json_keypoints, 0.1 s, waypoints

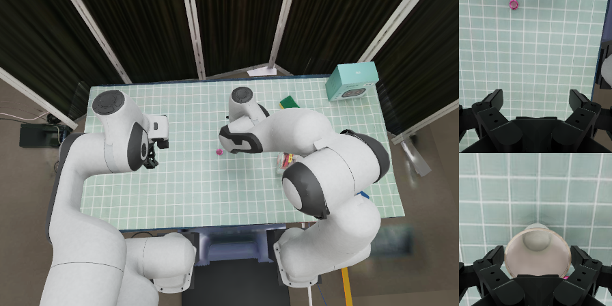R 475 -39 65, 0 -1 -100, -100 -2 0, 85. L 329 256 307, -1 -3 -100, -100 -5 1, 85. Camera 52 20 1127, 30 -1 -95, -4 -100 0
{"right": {"points": [475.5, -38.0, 185.1, 527.5, -37.5, 65.0, 422.6, -39.9, 65.3]}, "left": {"points": [330.1, 259.2, 427.2, 276.9, 252.8, 307.6, 381.8, 258.2, 306.8]}}

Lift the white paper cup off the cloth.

{"right": {"points": [475.1, -38.3, 185.1, 518.1, -38.0, 65.1, 432.1, -39.4, 65.2]}}
